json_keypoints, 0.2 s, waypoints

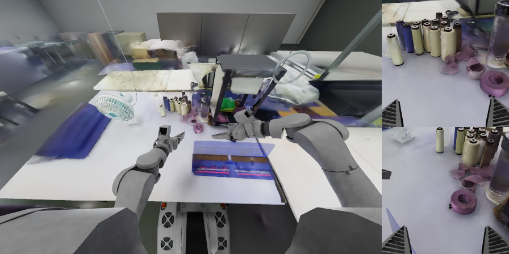R 449 -142 186, 50 55 -67, 74 -67 0, 99. L 459 125 157, 84 -9 -53, -11 -99 0, 112. Base. Head 0 48. Camera 50 25 674, 66 0 -75, 0 -100 0
{"right": {"points": [389.1, -208.1, 266.2, 404.7, -102.0, 186.1, 492.8, -181.4, 185.8]}, "left": {"points": [358.3, 136.5, 221.0, 452.3, 59.8, 157.5, 466.6, 191.0, 157.3]}, "base": [0.0, 0.0, 0.000], "head": [0.000, 0.843]}

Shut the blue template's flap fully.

{"right": {"points": [385.5, -210.9, 259.9, 398.8, -105.2, 178.3, 488.7, -184.9, 178.2]}, "left": {"points": [358.2, 136.3, 221.0, 452.2, 59.7, 157.5, 466.5, 190.8, 157.3]}}
